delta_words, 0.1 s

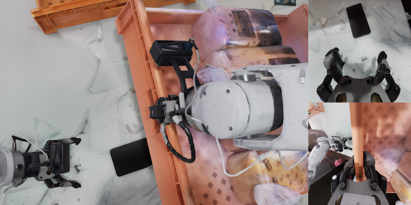R 6 659 150, -49 85 19, 87 45 20, 18. L -198 907 66, 79 60 11, 7 10 -99, 104. Camera 970, 0 97 24, 100 0 0

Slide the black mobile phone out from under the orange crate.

R close 17 L right 36 down 5 away 4 tipleft 2 close 1
